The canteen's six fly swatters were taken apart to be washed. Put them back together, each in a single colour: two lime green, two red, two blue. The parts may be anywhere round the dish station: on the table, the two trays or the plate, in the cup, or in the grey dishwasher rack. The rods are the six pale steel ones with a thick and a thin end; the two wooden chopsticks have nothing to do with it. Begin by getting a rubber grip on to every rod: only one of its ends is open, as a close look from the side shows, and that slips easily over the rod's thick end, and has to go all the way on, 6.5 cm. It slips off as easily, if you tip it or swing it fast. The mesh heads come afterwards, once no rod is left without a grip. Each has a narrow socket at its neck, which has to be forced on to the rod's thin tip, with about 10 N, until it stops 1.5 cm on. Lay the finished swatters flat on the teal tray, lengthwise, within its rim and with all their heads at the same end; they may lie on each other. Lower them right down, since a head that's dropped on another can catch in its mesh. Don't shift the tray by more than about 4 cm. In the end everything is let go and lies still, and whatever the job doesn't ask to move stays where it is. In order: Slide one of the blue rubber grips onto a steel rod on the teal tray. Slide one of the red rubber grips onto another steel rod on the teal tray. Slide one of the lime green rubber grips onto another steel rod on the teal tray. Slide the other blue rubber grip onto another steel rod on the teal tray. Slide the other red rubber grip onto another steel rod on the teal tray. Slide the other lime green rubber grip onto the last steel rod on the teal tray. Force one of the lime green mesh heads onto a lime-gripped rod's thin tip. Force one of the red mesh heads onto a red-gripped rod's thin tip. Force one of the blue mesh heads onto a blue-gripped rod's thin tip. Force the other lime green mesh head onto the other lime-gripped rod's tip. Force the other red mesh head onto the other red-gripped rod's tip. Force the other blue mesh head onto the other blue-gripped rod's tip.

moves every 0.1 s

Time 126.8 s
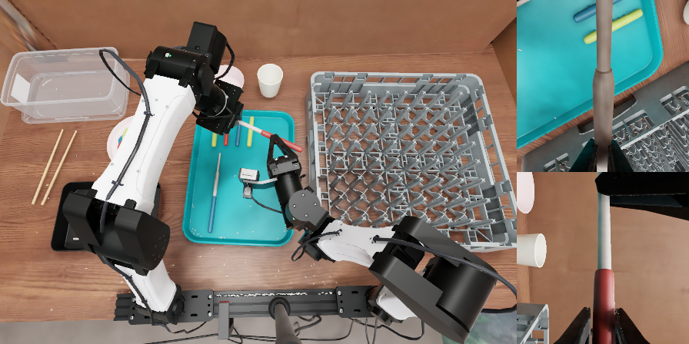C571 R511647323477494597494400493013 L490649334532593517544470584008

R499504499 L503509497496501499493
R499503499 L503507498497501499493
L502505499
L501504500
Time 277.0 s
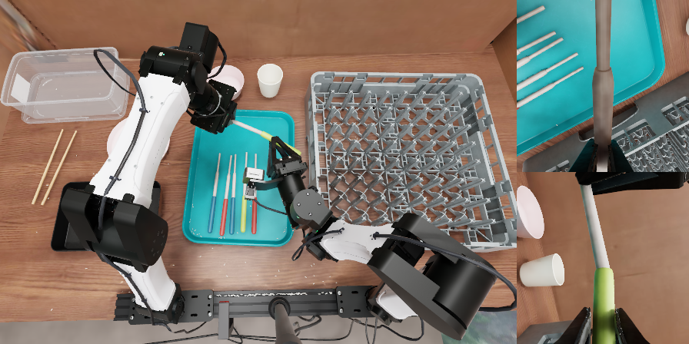C571 R511650323471496596516401500013 L486651335531594516543471586008

R501495500506501483490 L507501496499501500493
R502496500506502484490 L507500496
R502496500505502484490 L508499497500503500493
R503497500505502484490 L509498497500503500493
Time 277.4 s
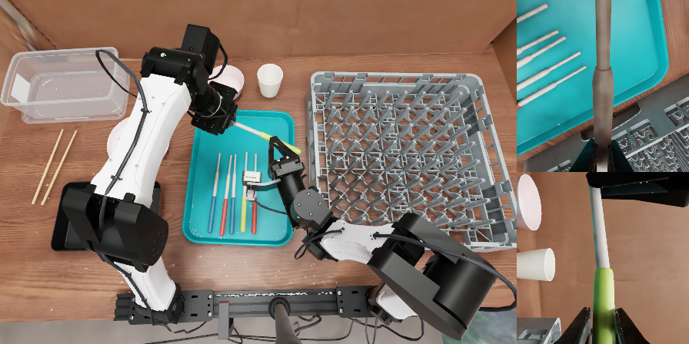C571 R510649323470495595501400495013 L487652335531594515543472586008

R502498500503501488490 L511497497500503498493
R502499500502501492490 L514495496500504497493
R502498500501501494490 L518494494500504497493
R502498500501501496490 L522493493500504496493
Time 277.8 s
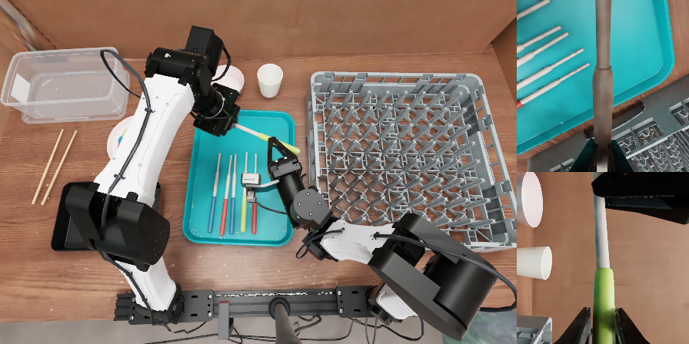C571 R509650323468496595493400493013 L488652334531594513545473585008

R503498500500502496490 L526493491500504495493
R503498499500502497490 L530492489499504495493
R503498499501502497490 L534492486498504494493
R502498499501502497490 L537492484498505494493
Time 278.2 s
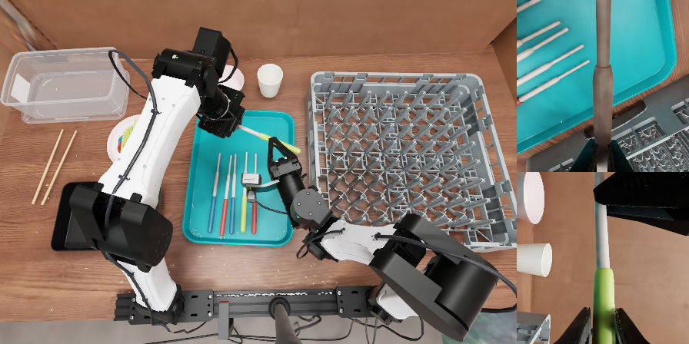C571 R510650323469496595491401493013 L490653333529595513545474586008

R502498499501502497490 L539491482498505493493
R501498498 L540491481497506492493
R500498498 L536491481497506492493
R500498498 L535491481496506491493
